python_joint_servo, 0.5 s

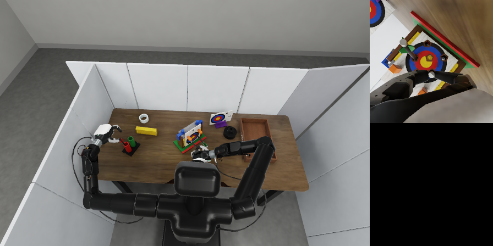R joints -80 -40 111 -18 -121 -3 -7, 419 -37 90, 88 34 -33, -47 60 -64, 8, tips -5 130 178, -4 155 174, -14 122 115, -33 124 111, -52 127 109. L joints 0 56 14 11 3 -11 -34, 445 448 208, 26 -59 -76, 94 -1 33, 37, tips 9 114 182, 8 170 177, 17 124 115, 36 124 110, 55 128 108. Camera -186 30 1253, 57 1 -82, 1 -100 -1
right.servo_j([-1.396, -0.697, 1.935, -0.310, -2.109, -0.059, -0.116])
right.gripper.move(0.008)
right.move_thumb(-0.005, 0.130, 0.178)
right.move_index(-0.004, 0.155, 0.174)
right.move_middle(-0.014, 0.122, 0.115)
right.move_ring(-0.033, 0.124, 0.111)
right.move_little(-0.052, 0.127, 0.109)
left.servo_j([0.001, 0.975, 0.242, 0.184, 0.057, -0.199, -0.601])
left.gripper.move(0.037)
left.move_thumb(0.009, 0.114, 0.182)
left.move_index(0.008, 0.170, 0.177)
left.move_middle(0.017, 0.124, 0.115)
left.move_ring(0.036, 0.124, 0.110)
left.move_little(0.055, 0.128, 0.108)

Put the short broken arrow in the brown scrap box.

right.servo_j([-1.581, -1.060, 1.969, -0.830, -1.805, -0.212, 0.103])
right.gripper.move(0.000)
left.servo_j([0.036, 0.766, 0.044, -0.590, 0.656, 0.242, -0.495])
left.move_index(0.008, 0.169, 0.177)
